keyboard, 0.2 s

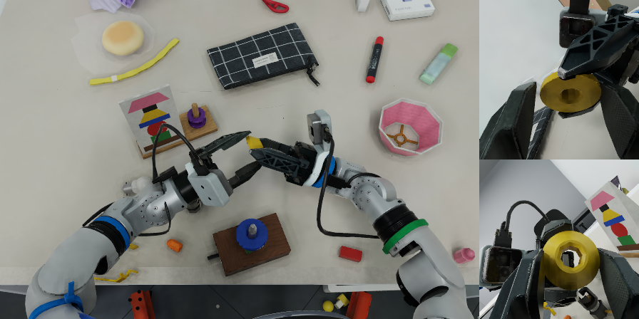R 25 534 279, -94 -28 21, -4 68 73, 44. L 19 531 277, 86 -13 50, 45 66 -60, 47. Camera 671, 0 90 44, 100 0 0

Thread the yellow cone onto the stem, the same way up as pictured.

R> x5 L> r1 z10
